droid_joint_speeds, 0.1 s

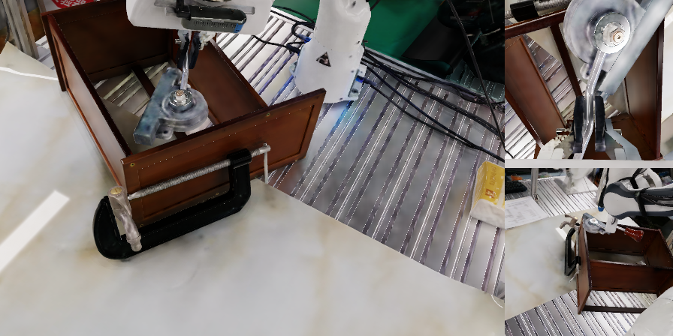R joints 7 -25 -19 -147 -25 125 3, 402 -131 284, 4 -22 -97, 72 -67 18, 8. Camera 886 203 776, -57 -22 -79, -49 86 11

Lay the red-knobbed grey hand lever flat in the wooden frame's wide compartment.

[-0.02, -0.13, -0.74, -0.01, -0.08, 0.25, -1.66, 1.00]
